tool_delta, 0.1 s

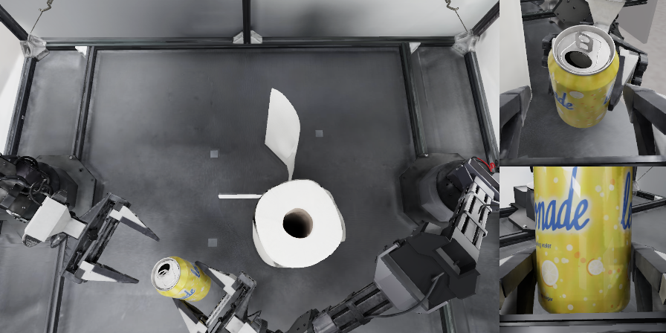R -116 662 -28, -79 -7 61, 61 -7 79, 64. L -185 596 13, 90 16 -41, -41 -4 -91, 69. Camera 799, 0 96 28, 100 0 0

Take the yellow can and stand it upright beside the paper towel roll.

R500500500500500500459 L490500501500497500501
